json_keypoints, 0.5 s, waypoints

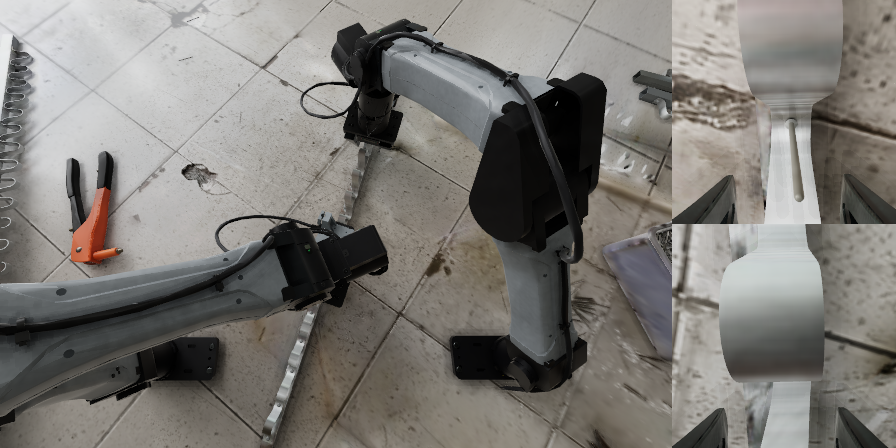R 429 -81 24, 10 -5 -99, -32 -95 1, 49. L 136 20 23, 8 -4 -100, -33 -94 1, 49. Camera 79 -11 547, 30 1 -95, 0 -100 -1
{"right": {"points": [417.1, -75.9, 143.6, 440.5, -48.4, 24.0, 418.3, -114.2, 24.7]}, "left": {"points": [126.7, 24.9, 142.0, 124.9, -12.3, 22.8, 148.0, 53.1, 22.2]}}

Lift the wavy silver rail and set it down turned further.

{"right": {"points": [417.5, -74.0, 137.9, 440.9, -47.7, 18.6, 419.9, -110.1, 18.9]}, "left": {"points": [125.9, 27.0, 137.9, 125.1, -8.8, 18.7, 147.2, 53.6, 18.2]}}
